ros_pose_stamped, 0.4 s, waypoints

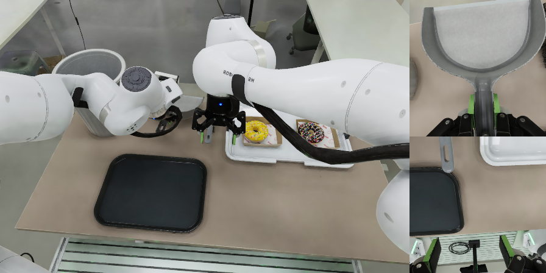R 409 -1 193, -29 1 -96, -2 -100 0, 87. L 559 189 106, 43 -3 -90, -9 -100 -2, 27. Camera -65 -3 823, 62 5 -79, 8 -100 0
right_pose: {position: {x: 0.4089, y: -0.0009, z: 0.1934}, orientation: {x: -0.989, y: 0.011, z: 0.147, w: 0.003}}
right_gripper: {position: 0.0872}
left_pose: {position: {x: 0.5589, y: 0.1886, z: 0.1058}, orientation: {x: 0.974, y: -0.046, z: 0.221, w: 0.003}}
left_gripper: {position: 0.0268}

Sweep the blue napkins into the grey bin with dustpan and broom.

right_pose: {position: {x: 0.4090, y: -0.0010, z: 0.1934}, orientation: {x: -0.989, y: 0.011, z: 0.147, w: 0.002}}
right_gripper: {position: 0.0876}
left_pose: {position: {x: 0.5604, y: 0.1862, z: 0.0753}, orientation: {x: 0.972, y: -0.032, z: 0.232, w: 0.005}}
left_gripper: {position: 0.0004}
